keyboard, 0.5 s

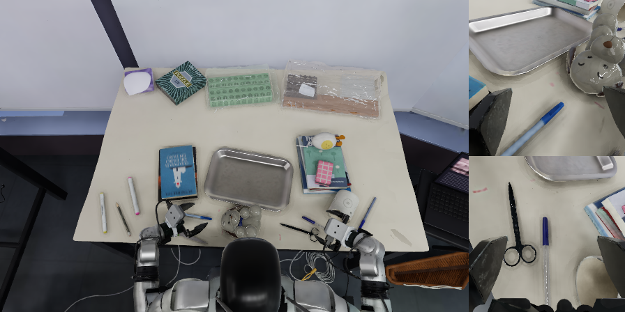R 262 969 249, -55 62 56, 50 -29 82, 81. L -139 980 286, 80 33 51, 57 -13 -81, 81. Camera 1052, -2 89 45, 100 2 0

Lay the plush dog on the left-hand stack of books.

R> d7 r1 i6 q9 l17 L> d30 f3 s13 i4 e16 j8
